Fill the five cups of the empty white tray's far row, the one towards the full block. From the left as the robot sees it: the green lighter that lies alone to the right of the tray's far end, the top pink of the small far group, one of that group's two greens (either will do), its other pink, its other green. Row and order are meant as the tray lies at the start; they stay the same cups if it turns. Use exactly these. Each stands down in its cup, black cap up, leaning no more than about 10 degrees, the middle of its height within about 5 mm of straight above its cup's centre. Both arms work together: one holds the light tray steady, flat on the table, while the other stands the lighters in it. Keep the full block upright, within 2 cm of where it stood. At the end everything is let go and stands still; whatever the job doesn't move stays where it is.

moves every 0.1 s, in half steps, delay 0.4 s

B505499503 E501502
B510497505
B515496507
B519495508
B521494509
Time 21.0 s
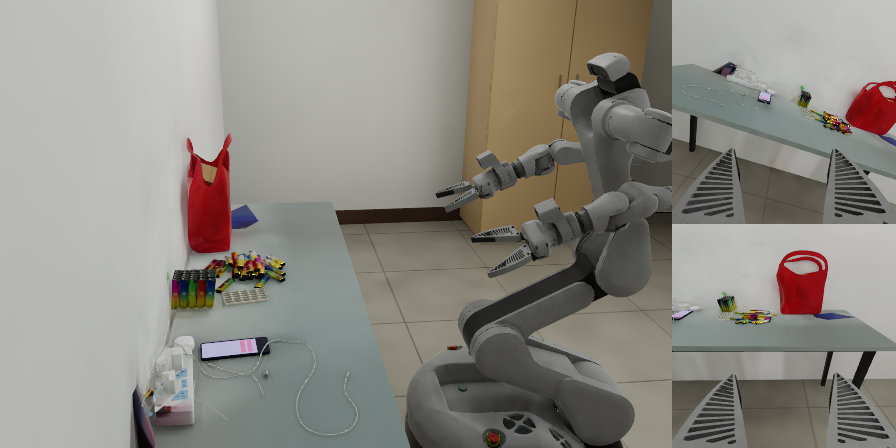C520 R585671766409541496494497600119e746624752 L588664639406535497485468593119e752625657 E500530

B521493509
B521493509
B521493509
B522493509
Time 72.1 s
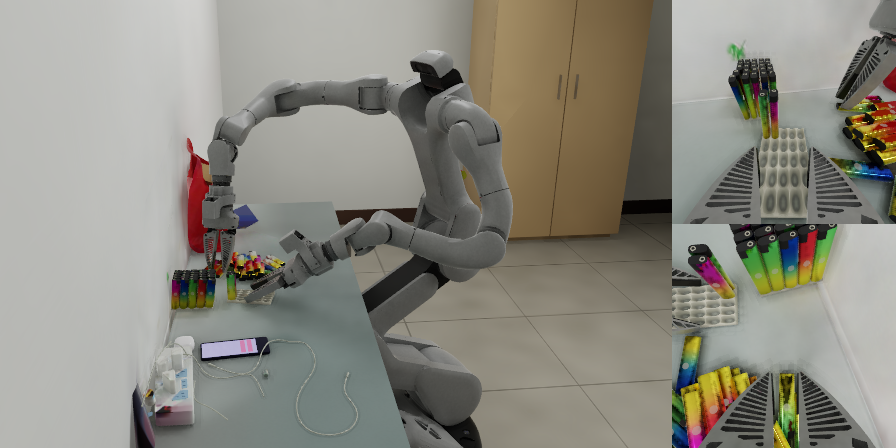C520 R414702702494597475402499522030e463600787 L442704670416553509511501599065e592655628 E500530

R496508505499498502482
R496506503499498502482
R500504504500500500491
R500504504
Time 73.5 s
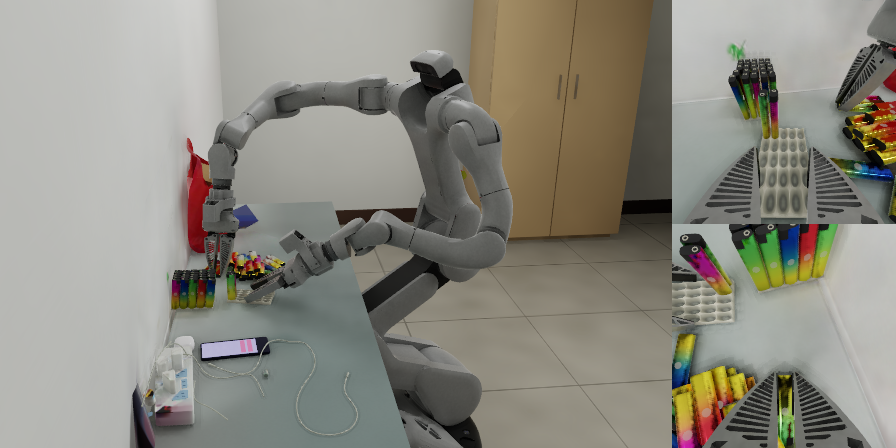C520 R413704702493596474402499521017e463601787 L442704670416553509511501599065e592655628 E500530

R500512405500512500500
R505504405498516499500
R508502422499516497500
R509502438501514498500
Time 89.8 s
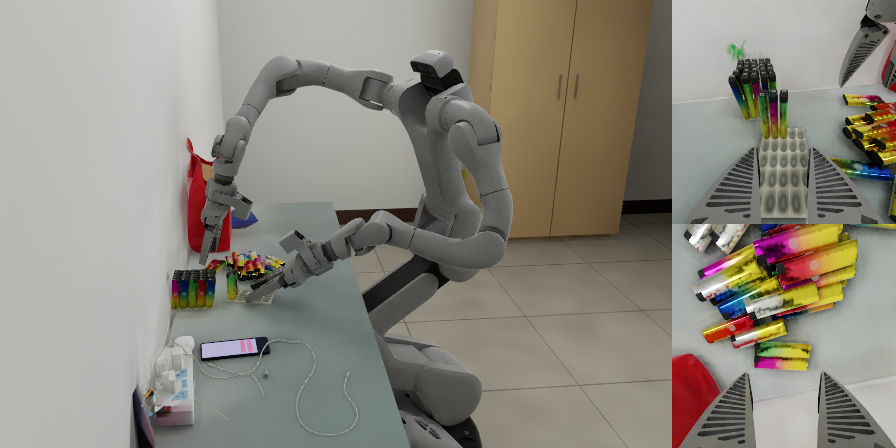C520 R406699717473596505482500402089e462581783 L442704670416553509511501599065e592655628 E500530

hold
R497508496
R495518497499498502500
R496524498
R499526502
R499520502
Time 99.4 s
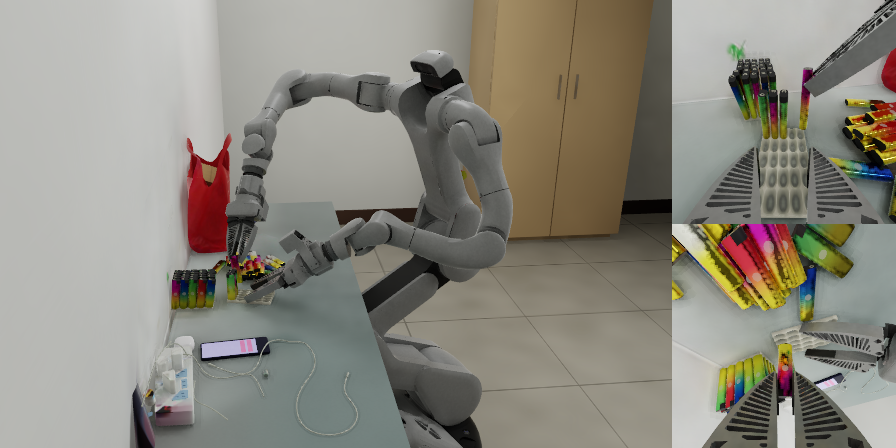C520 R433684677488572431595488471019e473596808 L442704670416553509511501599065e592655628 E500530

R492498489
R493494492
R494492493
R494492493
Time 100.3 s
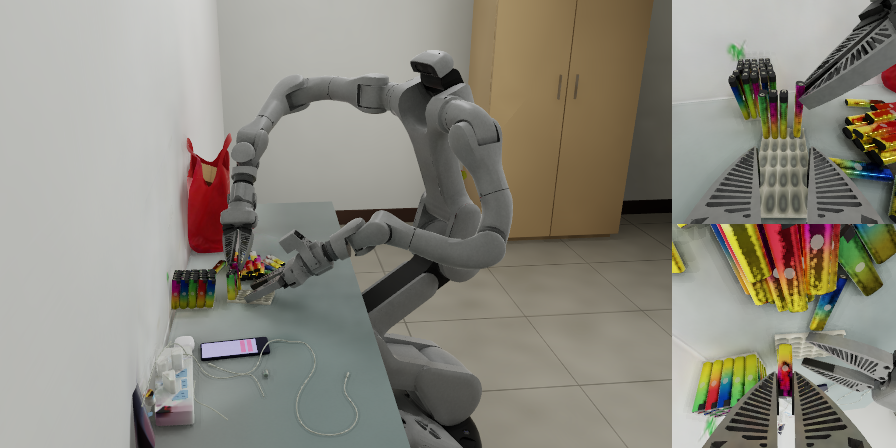C520 R432688675496570429599492487019e472599806 L442704670416553509511501599065e592655628 E500530

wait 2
R499502497
R500506496
R502508496
R502510501
R499512502
R499514502
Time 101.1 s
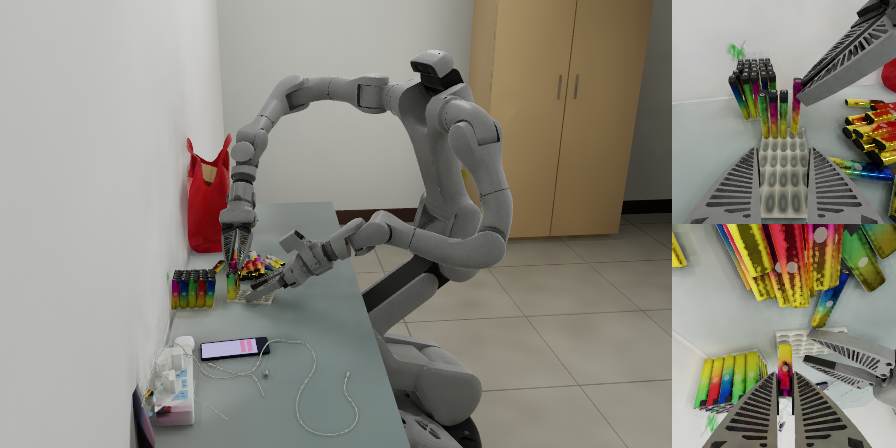C520 R432688675496569428599492487019e472599805 L442704670416553509511501599065e592655628 E500530

R497512501
R498510499
R493508501
R489508504
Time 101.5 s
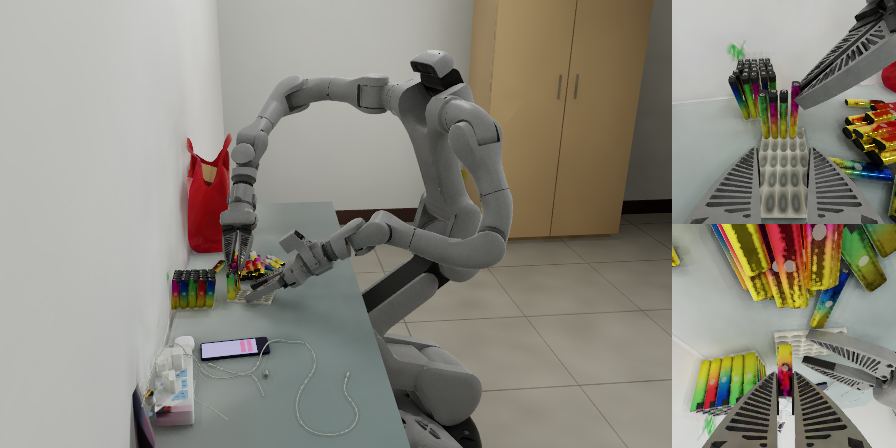C520 R432689674496569428599491487019e471600805 L442704670416553509511501599065e592655628 E500530

R492506503
R499508502
R504512502
R504510502
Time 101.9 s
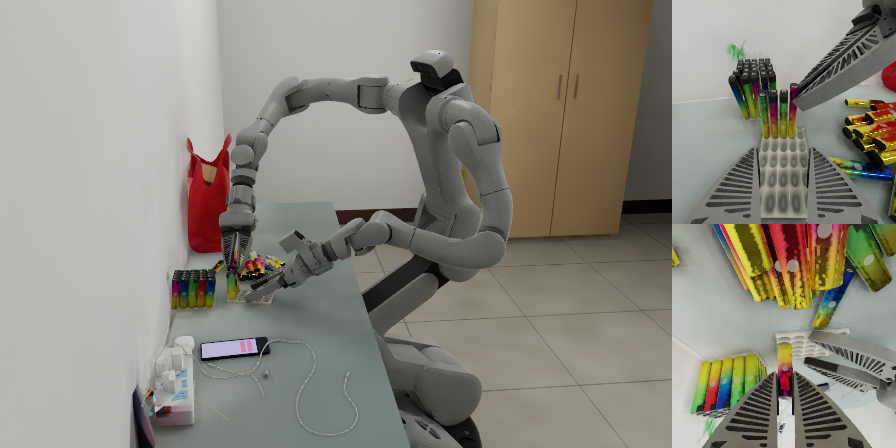C520 R431690674496569428599492487019e471600805 L442704670416553509511501599065e592655628 E500530

R503508504
R501506503
R501506503
R501506503
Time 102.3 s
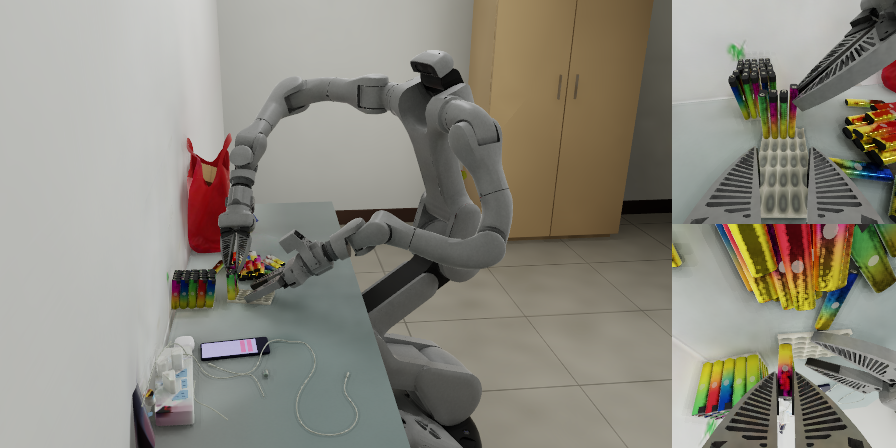C520 R431690674496569428599492487019e471600804 L442704670416553509511501599065e592655628 E500530

R501506503
R501506503
R502506501
R502504501
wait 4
R503502499500500504500
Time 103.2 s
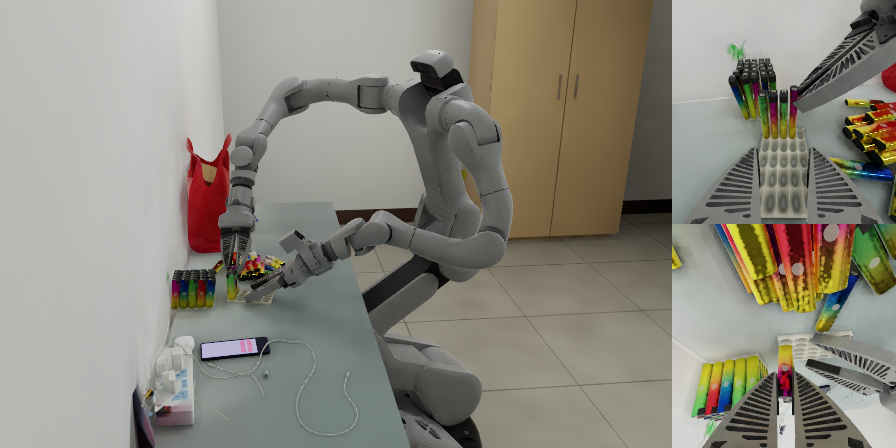C520 R431691674496569428599492487019e471600804 L442704670416553509511501599065e592655628 E500530

R504502500502500510500
R506502501502500510500
R508504502502500510500
R505502503502500505514
R504502502500500500510
R500500504500500500506
R499498506
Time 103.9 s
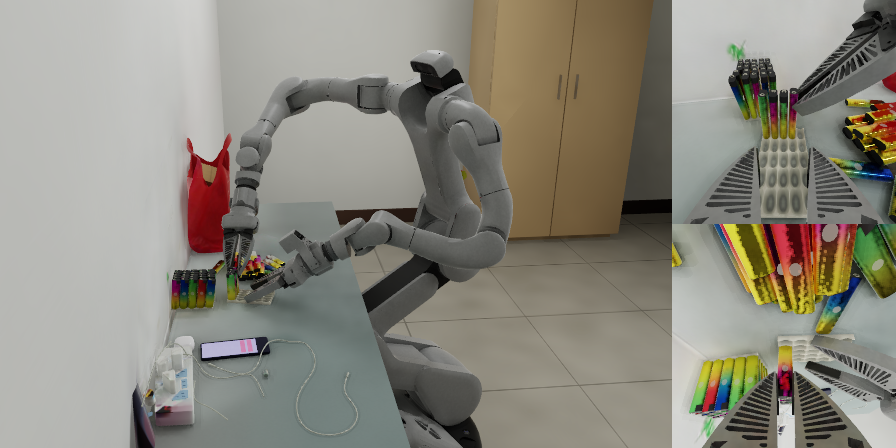C520 R432691674492570429599498487019e472600805 L442704670416553509511501599065e592655628 E500530

R501488516
R501480527
R502476538506520474500
R502474543513540449500
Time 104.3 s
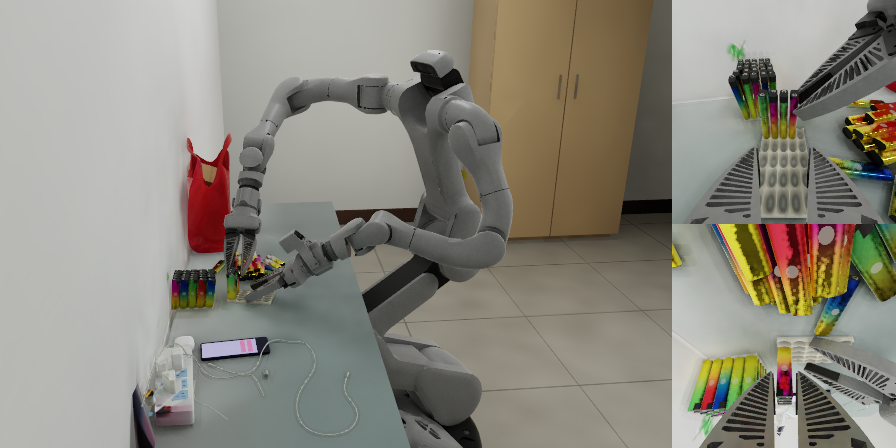C520 R433692674491570429599500487028e472600806 L442704670416553509511501599065e592655628 E500530

R493464548520552439500
R493464554526556435500
R486470553528558440500
R484476530519536465500e480490467
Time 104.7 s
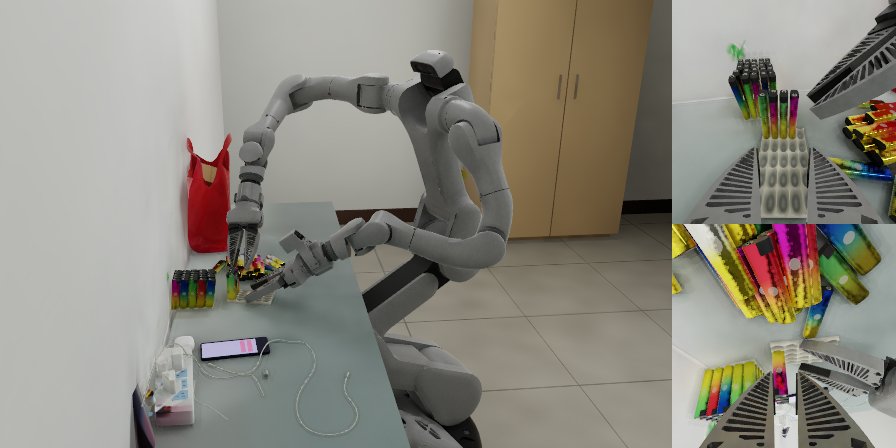C520 R435689679494572431597487478028e473598808 L442704670416553509511501599065e592655628 E500530

R485482528518536466500e482494467
R500494524514530471500
R489494528518538471500
R491490520515532478500
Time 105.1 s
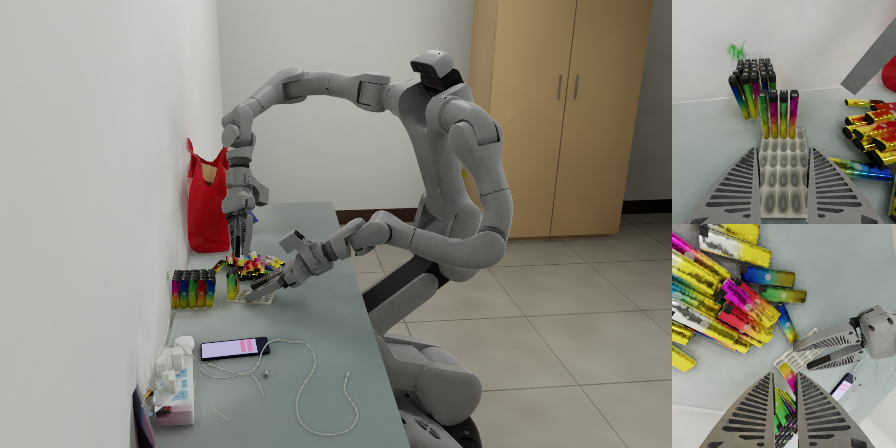C520 R434683689503583444568458440028e469592802 L442704670416553509511501599065e592655628 E500530

R477486527520546472500
R471492533526570463500
R458494538531586462500
R454500534528592469500e503496508
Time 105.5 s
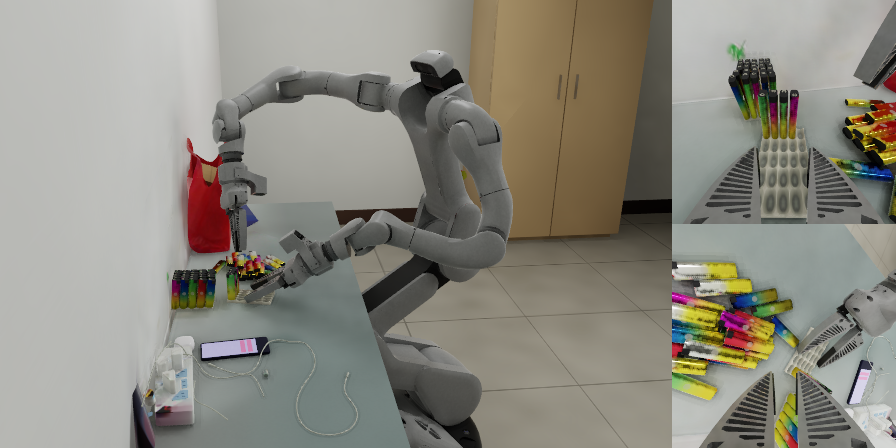C520 R433682694509588453541454422028e466591798 L442704670416553509511501599065e592655628 E500530

R453506531526594472500e504502511
R460518530521600474505
R459526527519604478505
R455534525516608481500
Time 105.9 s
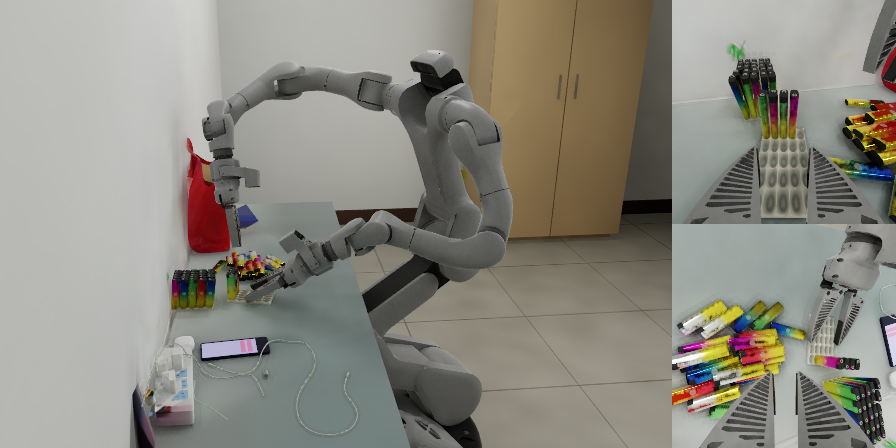C520 R430682700513592463496464407028e465587796 L442704670416553509511501599065e592655628 E500530

R452538522513612482500
R459550516508616482500
R464558512505616485500e492560470
R481556513502580490500e498564481
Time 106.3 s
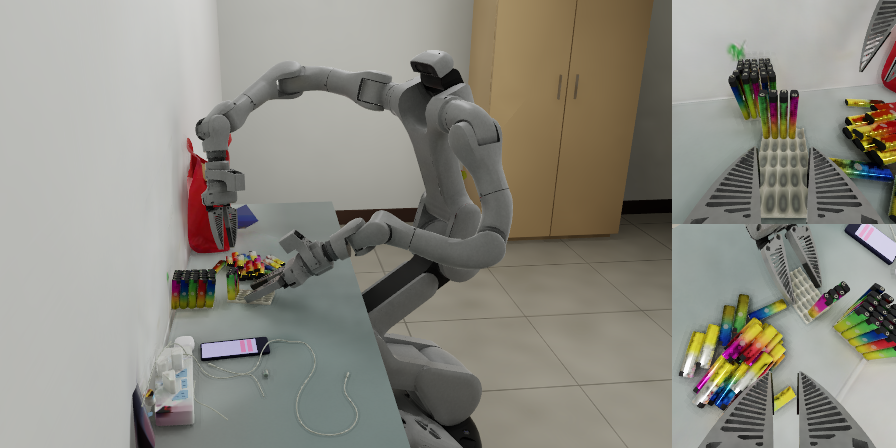C520 R419686706506596472425486435031e466588797 L442704670416553509511501599065e592655628 E500530

R501562522503546493500
R500532509499520497500
R498510504499508497500
R496500498
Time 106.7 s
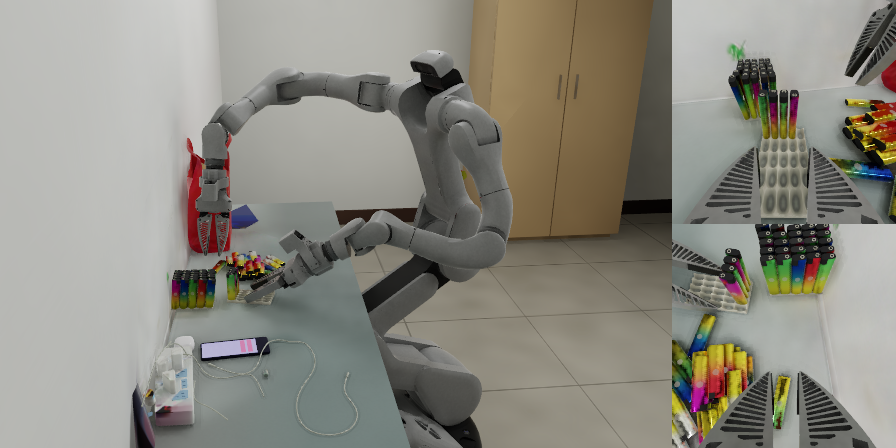C520 R410693708495596473400497506032e464592793 L442704670416553509511501599065e592655628 E500530

R495496496
R498496495
R498496495
R499498497
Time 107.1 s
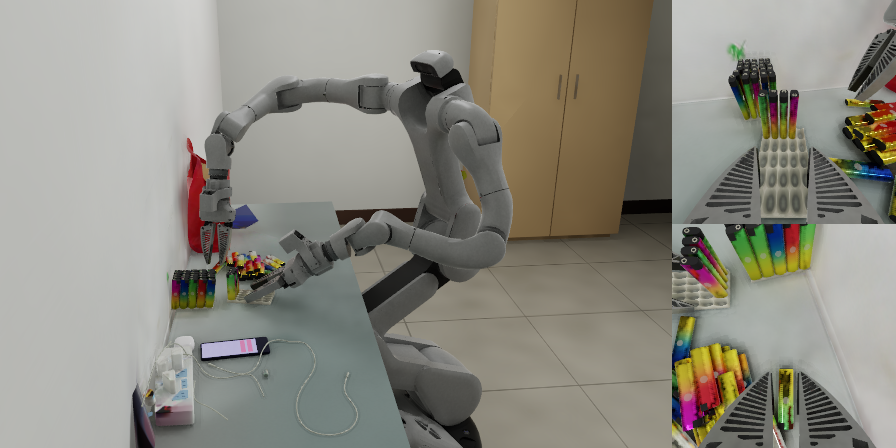C520 R410700711494597475402499520032e465598792 L442704670416553509511501599065e592655628 E500530

hold
hold
hold
hold
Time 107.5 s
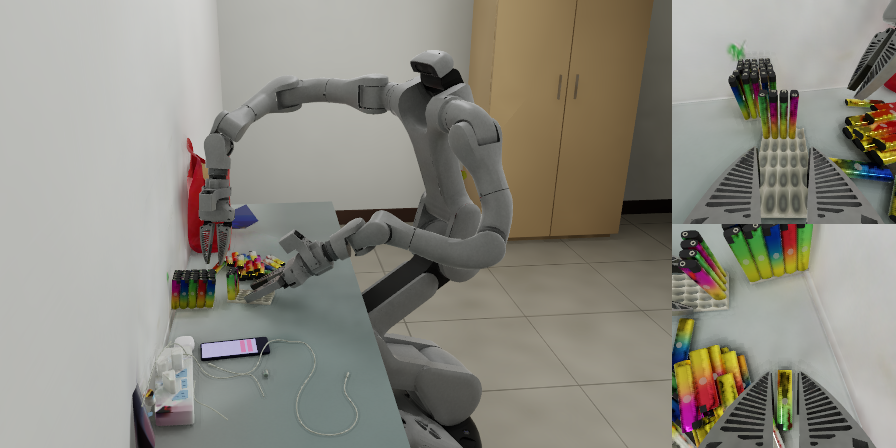C520 R410699710494597475402499520032e465598792 L442704670416553509511501599065e592655628 E500530

R498510499
R498520499
R499524497
R497524496
R497520496
R496516498
R496510498
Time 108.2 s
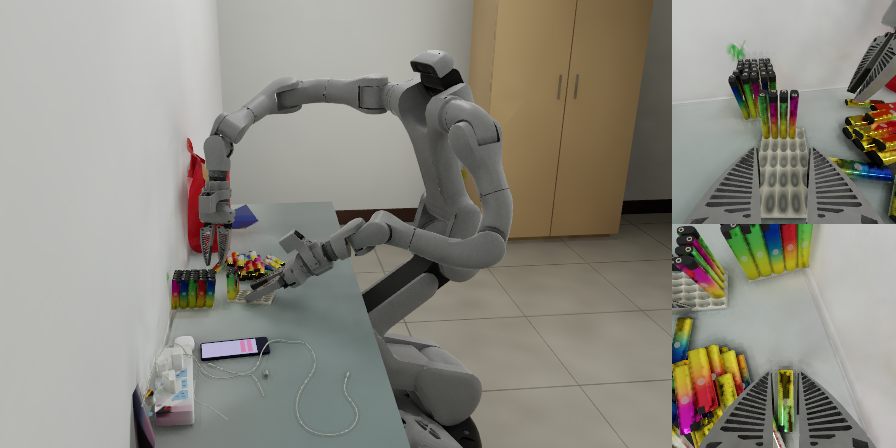C520 R410701710495597475402500521032e465599792 L442704670416553509511501599065e592655628 E500530

R496506500
R496504500501498503481
R496504500501498503481
R496504500501498503491
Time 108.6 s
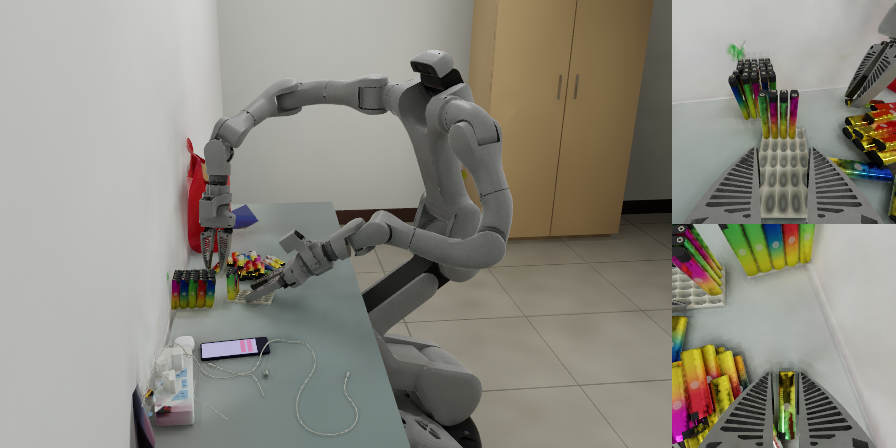C520 R410704710495597474402500521032e465600792 L442704670416553509511501599065e592655628 E500530

R497504501
R500504500
hold
R500502500500500500506
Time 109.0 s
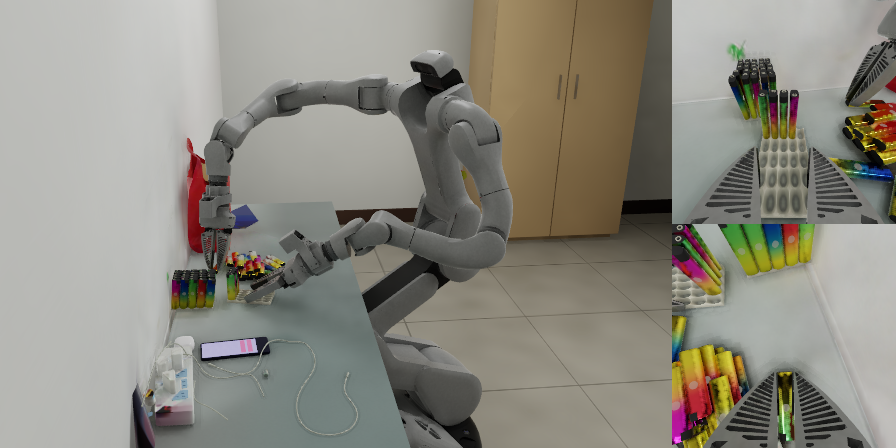C520 R410704710494597474402500521017e465601791 L442704670416553509511501599065e592655628 E500530

hold
R500498500
R500494500
R497494483
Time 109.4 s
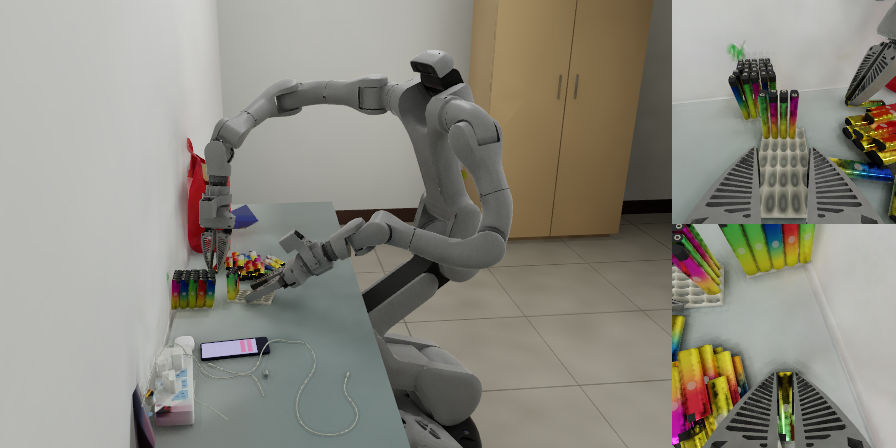C520 R410704710494597475402499520017e465601791 L442704670416553509511501599065e592655628 E500530

R494496466
R493496439500504500500
R494496422
R502500415501508498500
R506500412501512498500
R515502412501514498500
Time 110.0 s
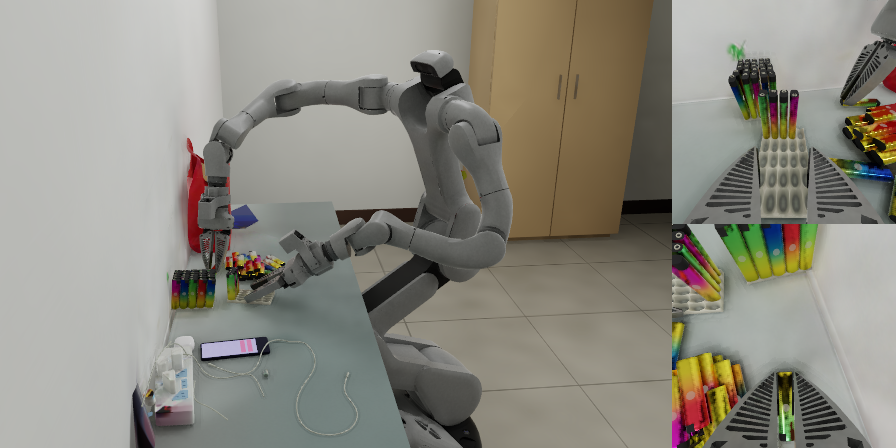C520 R409704705493597475402498520017e464601787 L442704670416553509511501599065e592655628 E500530

R521504413501514498500
R523504427499514497500
R523504442499512497500
R515508472501508498500
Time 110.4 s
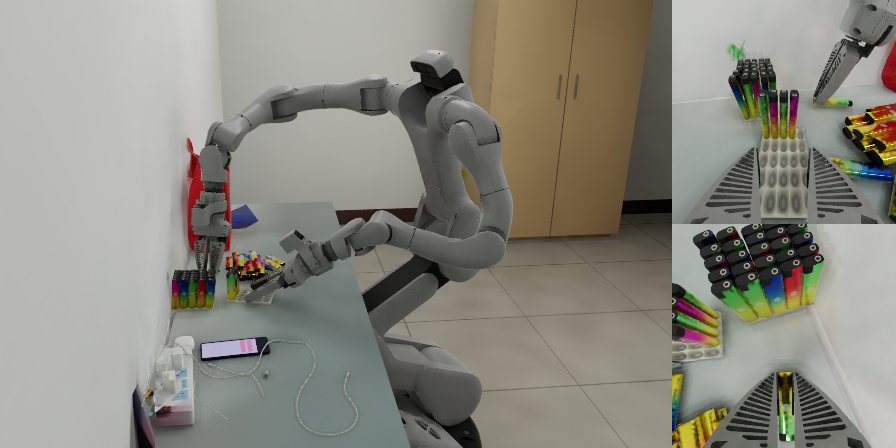C520 R408703689491596475404498527017e462603773 L442704670416553509511501599065e592655628 E500530

R509510491
R504504500501500498516
R503498499499500497516
R504492506494500499511e493488534
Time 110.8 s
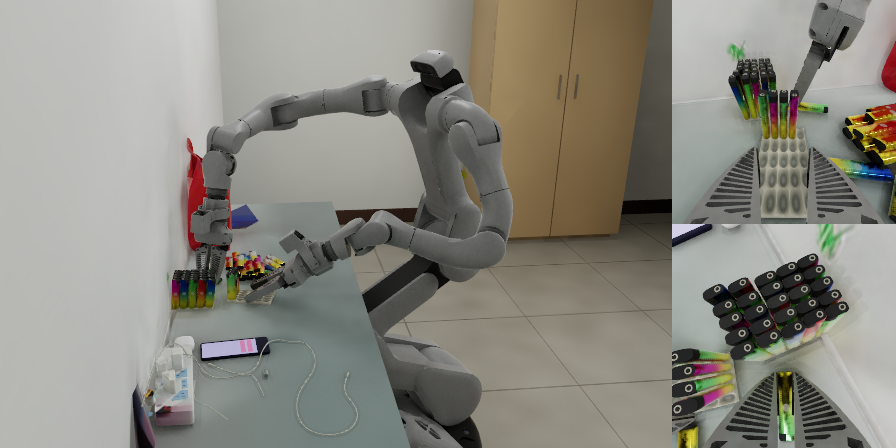C520 R411704676489596476406498535017e463606761 L442704670416553509511501599065e592655628 E500530

R501486512488500503500e491490566
R499480522475502511500
R505484531467502513500
R515496549458502514500
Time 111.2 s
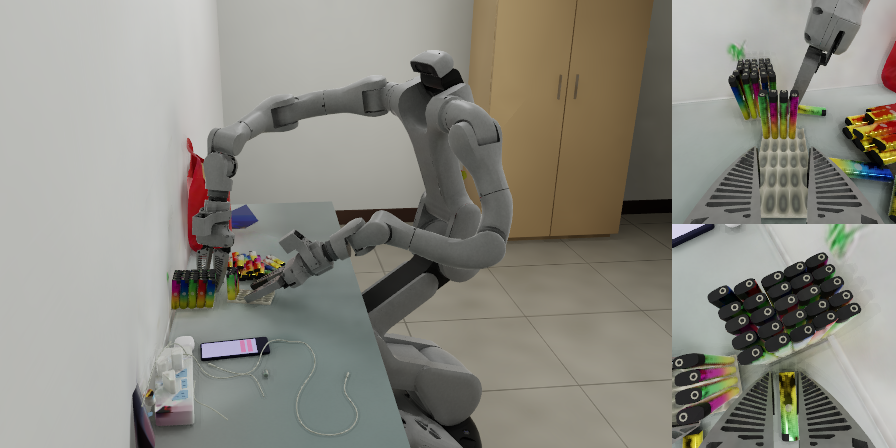C520 R412705675490596475406499535031e463607762 L442704670416553509511501599065e592655628 E500530

R513498557451502515500
R510504555457504513500
R513510548464504510500
R510520531482502505500
